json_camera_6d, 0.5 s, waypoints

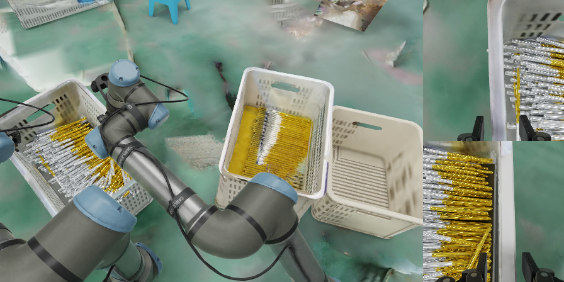R -336 -71 1043, -36 33 87, 70 -52 49, 40. L -658 38 967, -17 36 92, 70 -61 37, 40. Camera 1143, 3 -55 -84
{"right": {"position": [-0.336, -0.071, 1.043], "rotation": [-0.617, -0.786, 0.044, 0.699, -0.522, 0.488], "gripper": 0.040}, "left": {"position": [-0.658, 0.038, 0.967], "rotation": [-0.690, -0.708, 0.151, 0.703, -0.606, 0.371], "gripper": 0.040}}

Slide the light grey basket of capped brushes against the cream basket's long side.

{"right": {"position": [-0.339, -0.055, 1.065], "rotation": [-0.617, -0.786, 0.044, 0.700, -0.521, 0.489], "gripper": 0.028}, "left": {"position": [-0.659, 0.053, 0.996], "rotation": [-0.689, -0.708, 0.152, 0.704, -0.606, 0.371], "gripper": 0.028}}
